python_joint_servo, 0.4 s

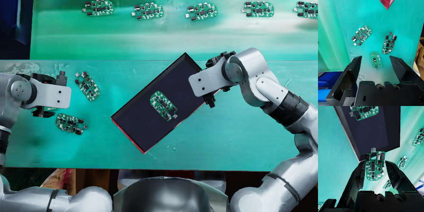R joints -68 -60 55 -12 2 27 74, 287 -104 102, 9 25 -96, 90 40 19, 43. L joints -74 98 -80 5 -20 -8 -73, 231 282 101, -1 -17 -99, -99 11 -1, 65. Camera 154 -2 849, 8 4 -100, 0 -100 -4
right.servo_j([-1.193, -1.044, 0.967, -0.213, 0.027, 0.478, 1.299])
right.gripper.move(0.043)
left.servo_j([-1.297, 1.705, -1.404, 0.093, -0.347, -0.135, -1.275])
left.gripper.move(0.065)

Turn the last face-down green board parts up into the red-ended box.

right.servo_j([-1.293, -0.966, 1.049, -0.092, 0.026, 0.307, 1.273])
right.gripper.move(0.033)
left.servo_j([-1.198, 1.616, -1.442, 0.538, -0.408, -0.388, -1.272])
left.gripper.move(0.066)
